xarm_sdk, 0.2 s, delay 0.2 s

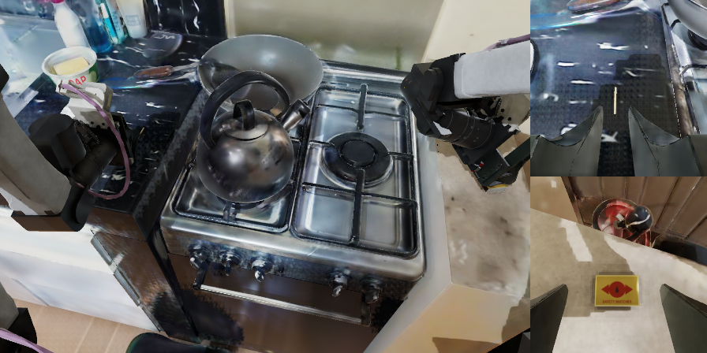R 381 -386 54, 14 -89 -43, -99 -16 2, 87. L 444 296 41, 98 -13 -14, -13 -99 0, 24. Camera -77 -4 549, 63 4 -77, 4 -100 -2
right.set_servo_cartesian([381.0, -386.2, 54.1, 177.6, -64.8, -78.8])
right.set_gripper_position(850)
left.set_servo_cartesian([443.9, 296.0, 40.9, -179.7, -82.0, -7.8])
left.set_gripper_position(235)

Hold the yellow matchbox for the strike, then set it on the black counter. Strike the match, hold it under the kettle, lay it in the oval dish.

right.set_servo_cartesian([377.9, -392.0, 36.3, 177.3, -64.8, -78.7])
left.set_servo_cartesian([459.6, 293.7, 32.2, -177.9, -83.1, -10.5])
left.set_gripper_position(233)
